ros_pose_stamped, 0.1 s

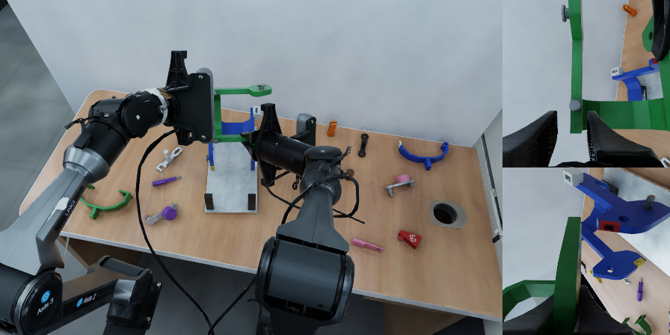R 318 -16 187, 56 68 -48, -56 -13 -82, 10. L 329 73 286, 82 -28 -51, -55 -12 -82, 27. Camera -178 -117 807, 56 11 -82, 20 -98 1
right_pose: {position: {x: 0.3178, y: -0.0164, z: 0.1869}, orientation: {x: -0.746, y: 0.430, z: -0.084, w: 0.501}}
right_gripper: {position: 0.0099}
left_pose: {position: {x: 0.3290, y: 0.0729, z: 0.2863}, orientation: {x: -0.605, y: 0.622, z: -0.443, w: 0.226}}
left_gripper: {position: 0.0266}

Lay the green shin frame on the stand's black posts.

right_pose: {position: {x: 0.3178, y: -0.0164, z: 0.1870}, orientation: {x: -0.746, y: 0.430, z: -0.083, w: 0.502}}
right_gripper: {position: 0.0000}
left_pose: {position: {x: 0.3361, y: 0.0682, z: 0.2798}, orientation: {x: -0.604, y: 0.624, z: -0.442, w: 0.224}}
left_gripper: {position: 0.0272}
